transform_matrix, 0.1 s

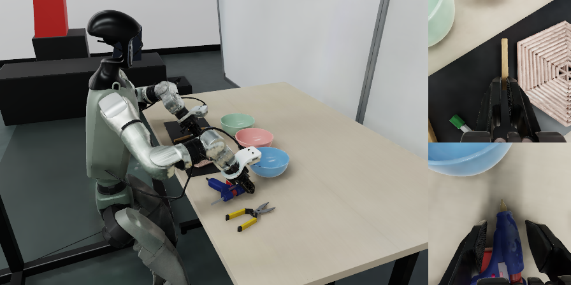R 337 -214 15, 53 18 -83, 24 -97 -6, 47. L 285 95 32, 56 -32 -76, -52 -86 -1, 7. Camera 7 -1029 628, 24 85 -47, 96 -28 -1
right matrix: 0.811 0.244 0.531 0.337 0.173 -0.968 0.181 -0.214 0.559 -0.055 -0.827 0.015; gripper: 0.047
left matrix: 0.650 -0.516 0.558 0.285 -0.403 -0.856 -0.323 0.095 0.644 -0.015 -0.765 0.032; gripper: 0.007

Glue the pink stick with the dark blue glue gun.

right matrix: 0.812 0.233 0.535 0.337 0.167 -0.971 0.169 -0.220 0.559 -0.048 -0.828 0.016; gripper: 0.048
left matrix: 0.659 -0.520 0.543 0.281 -0.410 -0.854 -0.321 0.095 0.630 -0.011 -0.776 0.027; gripper: 0.000
